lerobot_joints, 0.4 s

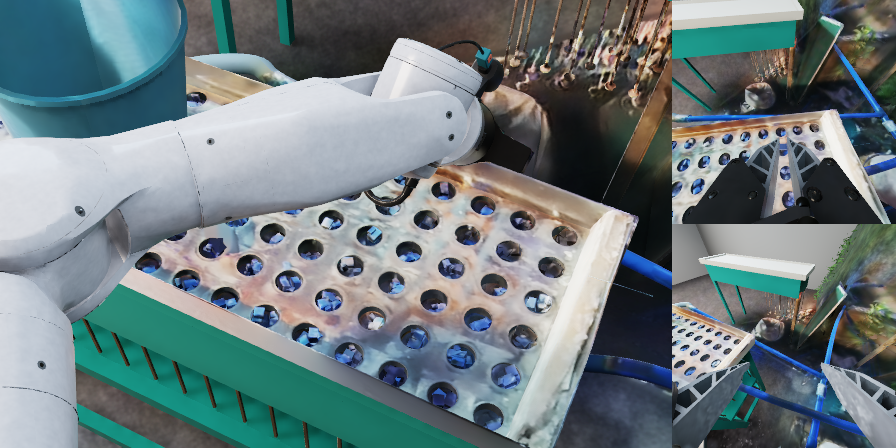R joints -62 -27 71 -104 73 53 -8, 554 -292 240, 78 22 -59, 29 -96 2, 82. L joints -1 -58 5 -77 -120 37 42, 640 91 194, 65 -12 -75, -22 -97 -3, 8. Camera 3 2 865, 57 23 -79, 36 -93 -2
{"right_j1.pos": -61.7, "right_j2.pos": -26.9, "right_j3.pos": 71.4, "right_j4.pos": -104.1, "right_j5.pos": 73.0, "right_j6.pos": 52.7, "right_j7.pos": -7.7, "right_grip.pos": 99, "left_j1.pos": -0.6, "left_j2.pos": -58.4, "left_j3.pos": 4.6, "left_j4.pos": -77.2, "left_j5.pos": -120.0, "left_j6.pos": 36.8, "left_j7.pos": 41.6, "left_grip.pos": 10}

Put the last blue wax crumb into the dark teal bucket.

{"right_j1.pos": -61.7, "right_j2.pos": -26.9, "right_j3.pos": 71.4, "right_j4.pos": -104.1, "right_j5.pos": 73.0, "right_j6.pos": 52.7, "right_j7.pos": -7.7, "right_grip.pos": 99, "left_j1.pos": -5.3, "left_j2.pos": -48.2, "left_j3.pos": 2.4, "left_j4.pos": -83.3, "left_j5.pos": -125.0, "left_j6.pos": 37.9, "left_j7.pos": 49.2, "left_grip.pos": 0}
